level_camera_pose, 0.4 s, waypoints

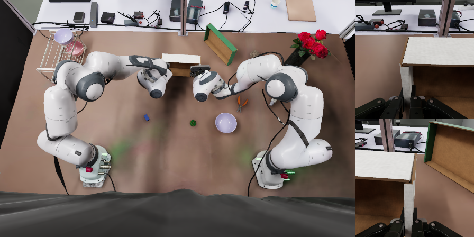R 136 1157 763, 5 50 86, 100 -7 -1, 11. L -117 1142 772, 4 51 86, 100 0 -5, 10. Camera 1219, -1 95 32, 100 1 0
R534789441505550586600493499011 L471786443504551586600500495010

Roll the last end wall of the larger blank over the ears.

R534789441505550586600493499000 L470781437504552586600500495027
